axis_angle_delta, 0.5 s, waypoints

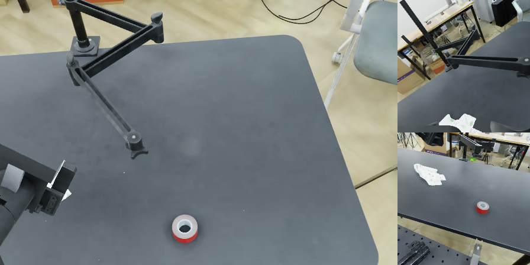R 387 -8 240, 93 -14 -34, -28 -86 -42, 74. Camera 55 -266 804, 57 0 -82, -1 -100 0

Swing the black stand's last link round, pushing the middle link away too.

position: 4.3 -3.3 -1.4; rotation: 0.58 -0.57 -0.58 46.8
